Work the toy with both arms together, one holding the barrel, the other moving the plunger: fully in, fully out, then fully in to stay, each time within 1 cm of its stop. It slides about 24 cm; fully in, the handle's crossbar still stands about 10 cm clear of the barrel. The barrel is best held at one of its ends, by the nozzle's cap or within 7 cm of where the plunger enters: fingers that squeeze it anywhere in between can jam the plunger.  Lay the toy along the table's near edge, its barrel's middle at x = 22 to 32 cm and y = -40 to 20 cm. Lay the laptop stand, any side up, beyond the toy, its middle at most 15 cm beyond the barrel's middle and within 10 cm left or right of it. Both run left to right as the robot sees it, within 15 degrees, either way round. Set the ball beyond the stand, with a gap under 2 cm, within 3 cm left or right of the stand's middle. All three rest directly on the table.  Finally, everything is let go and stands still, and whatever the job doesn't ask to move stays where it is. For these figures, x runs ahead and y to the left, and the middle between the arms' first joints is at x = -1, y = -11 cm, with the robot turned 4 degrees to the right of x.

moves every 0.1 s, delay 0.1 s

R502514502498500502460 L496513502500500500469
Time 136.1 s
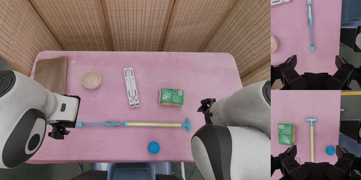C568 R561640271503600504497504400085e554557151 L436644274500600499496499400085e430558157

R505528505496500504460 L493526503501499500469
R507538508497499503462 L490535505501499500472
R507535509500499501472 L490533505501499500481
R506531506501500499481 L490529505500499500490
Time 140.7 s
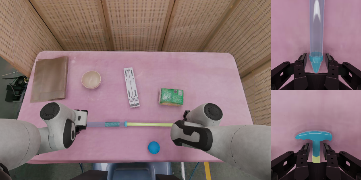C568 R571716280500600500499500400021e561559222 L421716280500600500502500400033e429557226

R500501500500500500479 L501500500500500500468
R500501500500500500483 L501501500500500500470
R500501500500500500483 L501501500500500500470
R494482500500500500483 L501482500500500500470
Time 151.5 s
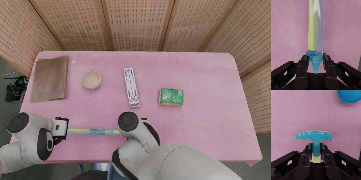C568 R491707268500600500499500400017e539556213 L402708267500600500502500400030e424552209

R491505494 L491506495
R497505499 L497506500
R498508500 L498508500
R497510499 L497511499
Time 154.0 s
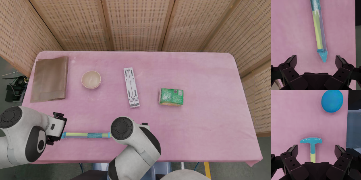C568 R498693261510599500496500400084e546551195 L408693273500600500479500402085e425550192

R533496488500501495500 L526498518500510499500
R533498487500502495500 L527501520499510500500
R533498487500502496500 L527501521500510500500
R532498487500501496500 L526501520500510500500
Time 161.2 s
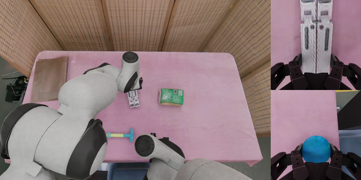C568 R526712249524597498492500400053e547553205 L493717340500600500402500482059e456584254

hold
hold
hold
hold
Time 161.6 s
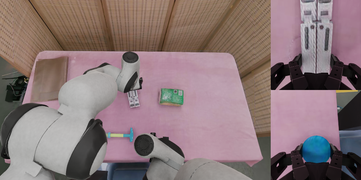C568 R526712250524597498492500400053e547552201 L493717340500600500402500482059e455582252

R500486499 L500478500
R500471499 L500455500
R500461501 L491444494500493500490
R500463501 L483454488499485500490
R502472509 L475480482500484500490
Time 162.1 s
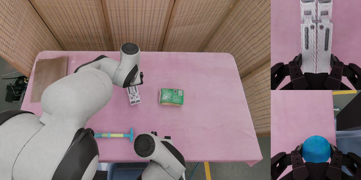C568 R526699250525597499492501400053e550550188 L490699338500600499404500471059e453574246

R503476516 L474490481500485500490
R503485520 L473494479501485499490
R502491520 L472495480501485499490
R503497521 L471498480500485500490
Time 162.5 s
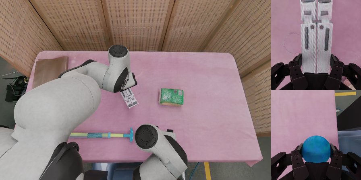C568 R527691257524597499492500400053e552550183 L479697330500600500414500449059e449567239

R503499523 L471498480500485500490
R504500524 L472497480501485499490
R504500523 L472497479501485499490
R504500523 L472498479500486500490
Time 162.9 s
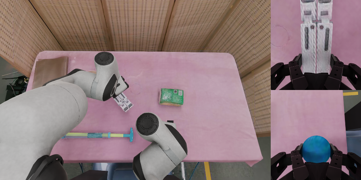C568 R528691266524597498492500400053e551550189 L467697322500600499428500431059e445562233

R503500523 L473498481500486500490
R503501523 L472498481501485500490
R503501523 L471497480501485500490
R504501523 L472497479501485500490
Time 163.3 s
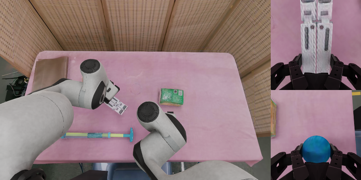C568 R528691275524597498492500400053e550551197 L455697314500600499445499416059e441558227

R504500523 L472497480501485500490
R504500523 L471498480501486500490
R503501523 L471498480500486500490
R503501523 L472498480500485500490
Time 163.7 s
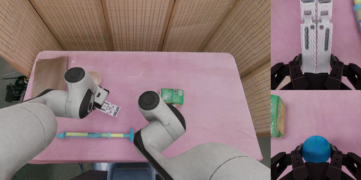C568 R529691284524597498492500400053e549552204 L443697305500600499465499406059e436555220

R504501523 L472498480501485500490
R504500523 L472502480501485500490
R504501523 L473506480501485500490
R504501523 L478516485500486500490
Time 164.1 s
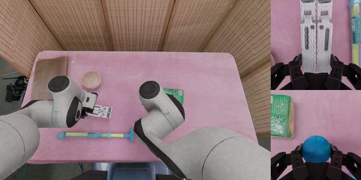C568 R530691293524597498492500400053e549554210 L431698297500600500488500401059e433554218

R504501523 L483523488501486500490
R504500522 L492529494501491500490
R503501520 L497528498
R503501514 L501519500
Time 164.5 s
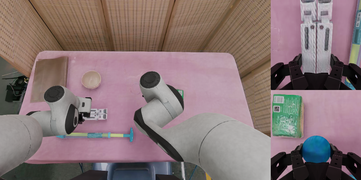C568 R531691302524597498492500400053e549556216 L427709293500600500501500400059e434556223

R503501514 L500513501
R504500515 L499511501
R504501516 L499512501
R503502510 L500507501
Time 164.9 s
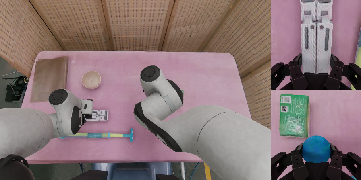C568 R531691307524597498492500400053e549557219 L427715293500600500501500400059e435559230

R502501507 L501501501
R502500507 L500499500
R502500509 L500501500
R503501509 L499502500
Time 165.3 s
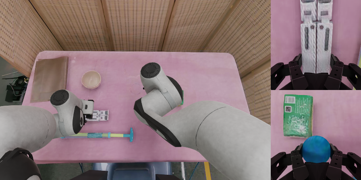C568 R531691310524597498492500400053e549558221 L427716293500600500501500400059e436560232

R503501509 L500503500
R503501509 L500502500
R502501506
R502501502
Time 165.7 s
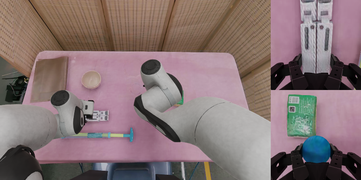C568 R532691312524597498492500400053e549559223 L427717293500600500501500400059e436561233

R502501501
hold
hold
hold
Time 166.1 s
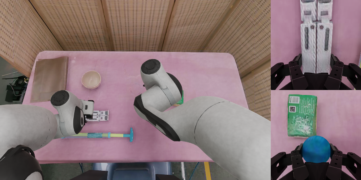C568 R532691312524597498492500400053e549560223 L427717293500600500501500400059e436561233

hold
hold
hold
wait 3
R485500500500496500490 L500499500500499500522
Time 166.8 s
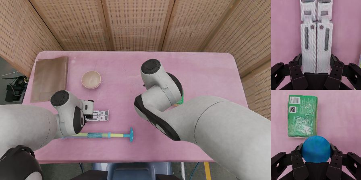C568 R532691313524597498492500400053e548560224 L427717293500600500501500400059e436561233

R471500500500491500490 L500499500500499500522
R462500499500489501490 L500497500499499500522
R466500499500489500490 L500494500499500500515
R475500501500491500490 L499480500500500500507
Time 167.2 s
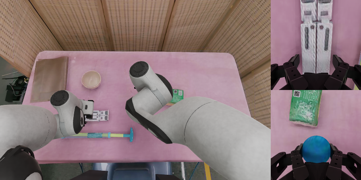C568 R519691312524597502508500400053e545560224 L427716293500600500502500400081e435559230

R476500501500493500490 L498468500
R478500500500493500490 L498461498
R488499500500496500490 L498478498
R486500499500496500490 L491483499
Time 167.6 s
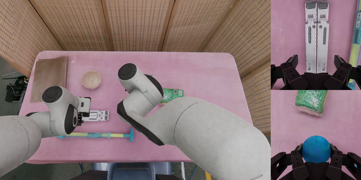C568 R510691312524597504517500402053e543561225 L426703294501600501502501400081e432554218

R481500500500494500490 L485479499
R476500500500493500490 L483470500
R473500500500492500490 L478475499
R472500501500490500490 L473487499
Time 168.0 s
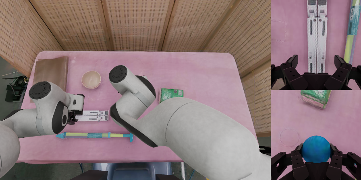C568 R501691312523597507528500404053e540563226 L420694293501600501502501400081e428552210

R465500500500489500490 L467493499
R464501499500489499490 L466493500
R467500501500490499490 L467496499
R468500501500490500490 L467498500
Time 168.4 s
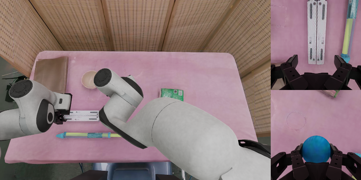C568 R486691312522597511543500410053e536565229 L406691293500600501502501400081e426551208

R467500500499489500490 L467499500
R467499500500489500490 L467499501
R466499501500490500490 L468499501
R467500501500490500490 L467499500
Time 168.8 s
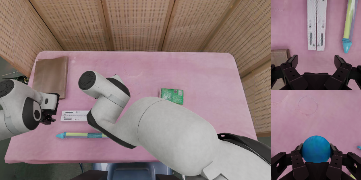C568 R472691312519597514558501418053e532568231 L392691293500600501502501400081e424552210

R467501500500489499490 L467498500
R467500500500489499490 L467498500
R466499500500490500490 L467498501
R466499501500490500490 L467499501
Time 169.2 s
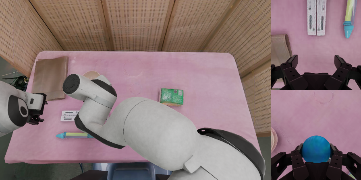C568 R457691311517597517570500429053e527573234 L378690292500600501502501400081e422553213

R467500501500489500490 L467499501
R466501500499489499490 L467498500
R466500500500490500490 L467498500
R466499501500490500490 L467498500
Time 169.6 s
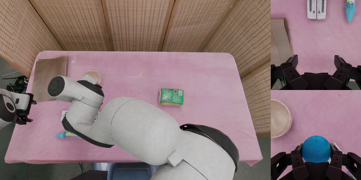C568 R443691311514597519581500441053e521578236 L363689292500600501502501400081e420555218

R467504500500489500490 L468499501
R468508501500489499490 L468499501
R473518501500489499490 L481499501
R479523500500490500490 L494499501
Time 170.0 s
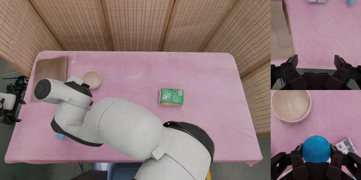C568 R430695311511597522590500456053e516585238 L351689292500600501502501400081e418557222

R490515501500494500490 L503499501
R496514501
R498514500
R497520499
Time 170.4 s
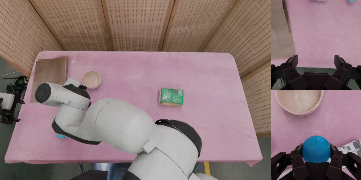C568 R427703311510597522592499461053e513590241 L352689292500600501502501400081e417557223

R497514500
R498508501
R499506500
R499509500
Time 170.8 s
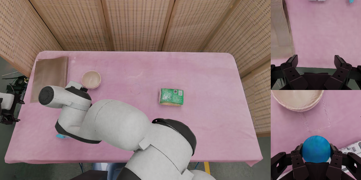C568 R427708311510597522592499461053e512593242 L352689292500600500502500400081e417557223

R499508500
R498505500
R498505499
R499506500
